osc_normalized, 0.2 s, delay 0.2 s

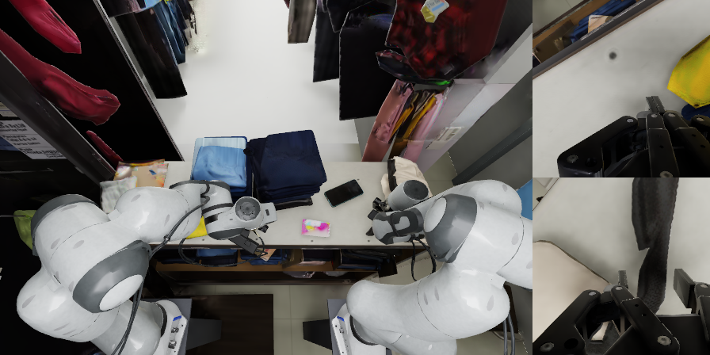R 390 -515 27, 13 -12 -98, 68 73 0, 49. L 346 26 56, 21 1 -98, 49 86 11, 0. Camera -6 -32 1081, 48 1 -88, 0 -100 -1

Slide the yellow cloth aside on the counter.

[0.000, -0.002, 0.123, 0.000, 0.004, -0.001, -1.00, 0.000, 0.000, 0.000, 0.000, 0.000, 0.000, 1.00]
